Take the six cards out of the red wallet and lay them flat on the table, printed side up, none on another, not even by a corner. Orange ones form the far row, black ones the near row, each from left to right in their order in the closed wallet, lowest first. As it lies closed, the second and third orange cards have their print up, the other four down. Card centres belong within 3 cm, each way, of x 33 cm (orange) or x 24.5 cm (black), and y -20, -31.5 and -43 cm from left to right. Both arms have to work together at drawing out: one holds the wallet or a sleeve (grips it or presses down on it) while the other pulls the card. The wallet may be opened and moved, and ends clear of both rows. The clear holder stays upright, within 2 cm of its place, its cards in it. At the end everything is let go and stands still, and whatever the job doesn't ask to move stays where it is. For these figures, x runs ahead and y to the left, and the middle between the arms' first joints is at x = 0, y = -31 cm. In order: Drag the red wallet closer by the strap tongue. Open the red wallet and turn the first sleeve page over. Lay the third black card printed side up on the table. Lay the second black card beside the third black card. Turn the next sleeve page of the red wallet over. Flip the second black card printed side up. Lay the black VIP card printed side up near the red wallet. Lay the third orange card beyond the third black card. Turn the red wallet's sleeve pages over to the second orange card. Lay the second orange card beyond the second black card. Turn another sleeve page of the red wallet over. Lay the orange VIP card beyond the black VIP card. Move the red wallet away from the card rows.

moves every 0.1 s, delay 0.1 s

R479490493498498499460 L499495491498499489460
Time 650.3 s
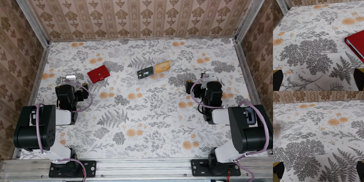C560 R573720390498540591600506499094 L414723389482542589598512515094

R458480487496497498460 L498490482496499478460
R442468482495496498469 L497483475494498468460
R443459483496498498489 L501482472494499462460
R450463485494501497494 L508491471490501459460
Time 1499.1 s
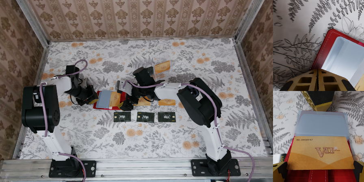C560 R473729372420559506508501600084 L443737375546588513582452531000

R502472495501516500500 L496505507504503502500
R505485492498521497500 L493505507504502502500
R508507493493521494500 L492504507503502502500
R510524499492517492500 L490504507503502502500
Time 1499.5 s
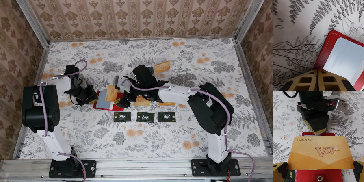C560 R471713370416552518517494598084 L443738375546588513582452531000

R511531504492513492500 L486504508503502503500
R511531504493510492500 L483504508503502503500
R510528503493508492500 L481503509503502505500
R509527503494507493500 L479503509503501506500
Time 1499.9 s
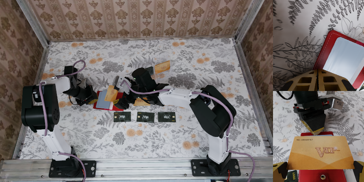C560 R471713370418553523525496597084 L443738376550586513581448529000

R509527502494506493500 L477503510502500507500
R509527502494505493500 L476503509502500507500
R509527501494505493500 L476504508501500508500
R508527501494505493500 L480503506501501508500
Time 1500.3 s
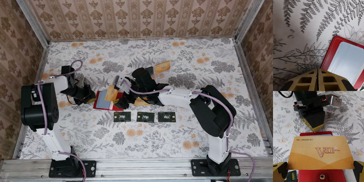C560 R471713370419553524525496597084 L440738377551585514580447528000

R508527501494505493500 L484502506501501507500
R508527501494505493500 L485502505501500507500
R509527501494505493500 L485502505501500507500
R509527501494505493500 L485502505501500507500
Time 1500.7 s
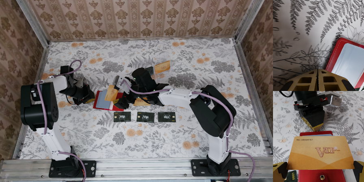C560 R471713370419553524526496597084 L439738377551585514581448527000

R508526500495504493500 L485502505501500507500
R507526500495504493500 L485502506501499507500
R507525500495504493500 L485502505501499507500
R507525500495504493500 L485502505501499507500
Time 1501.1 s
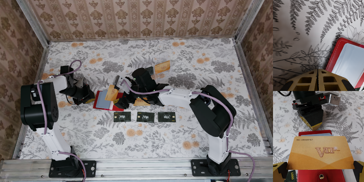C560 R472713371419553525527496596084 L439738377551585514581448527000

R507525499494503493500 L485502505501499507500
R507525499494503494500 L485502505501499507500
R507525499494503494500 L485502505501499507500
R507525499494503494500 L486502505501500507500
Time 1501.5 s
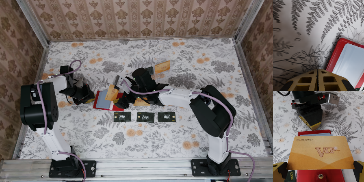C560 R472713371419554525527496596084 L439738377550585514581448527000

R507525498494503494500 L487502505500500507500
R507525498494503494500 L487502505500500506500
R506524498495502494500 L488502505500500506500
R505522499495502494500 L488502504501500506500
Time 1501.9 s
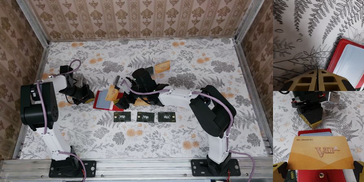C560 R472714371420554525528497596084 L438738377550585514581448527000

R505522499496502494500 L489502504501500506500
R506522499496502494500 L489502504501499506500
R505522499496502494500 L489502504501499506500
R505522499496502494500 L489502504501499506500
R505522499495502494500 L489502504501499506500
R505522499495502494500 L489502504501499506500
R505522499495502494500 L489502504501499506500
R505522499495502494500 L490502504501500506500
R505522499495502494500 L490502504501500506500
R505521498495502494500 L490502503501500506500
R504520498496501495500 L491502503501500505500
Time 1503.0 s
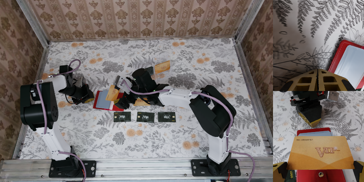C560 R472715371421555526529497596084 L438738378549586514581449527000

R503515498497501496500 L491502503501500505500
R502510499498500497500 L491502503501500505500
R502509498498500498500 L491502503501500505500
R502509498 L491502503501500505500
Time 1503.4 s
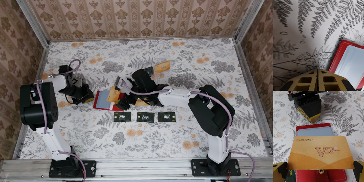C560 R473717371422557526530498595084 L438738378549586514581449527000

R501509498 L492502503500500505500
R501509498 L492502503500499505500
R501509498 L492502503500500505500
R501509498 L493502502500500504500
R501509498 L493502502500500504500
